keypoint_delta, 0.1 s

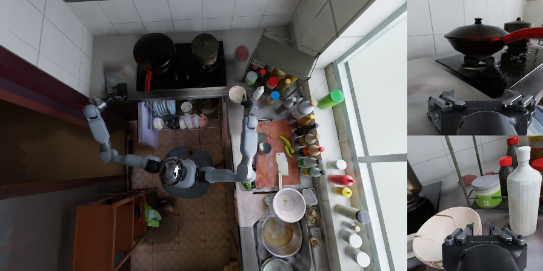R 317 1312 569, 2 47 88, 96 23 -15, 27. L -654 1298 623, 62 30 72, 76 0 -65, 101. Camera 1366, -1 98 18, 100 1 0

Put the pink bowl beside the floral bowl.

R494474476495495502504497502 L522500475490510496529495486
